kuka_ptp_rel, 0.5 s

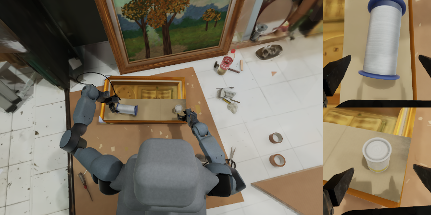R joints -66 59 6 100 30 -36 4, 490 -147 169, 66 29 -69, 37 -93 -4, 94. L joints 23 -39 12 -57 1 -7 78, 510 354 207, 5 -47 -88, -100 -4 -3, 101. Camera 16 10 1446, 37 1 -93, 3 -100 0

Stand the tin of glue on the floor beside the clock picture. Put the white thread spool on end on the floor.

R: PTP_REL {A1 3.66, A2 -1.17, A3 -4.74, A4 -1.98, A5 3.90, A6 0.84, A7 2.79}
R: GRIP(93.4)
L: PTP_REL {A1 -6.48, A2 -2.96, A3 6.58, A4 7.97, A5 0.37, A6 -6.36, A7 2.33}
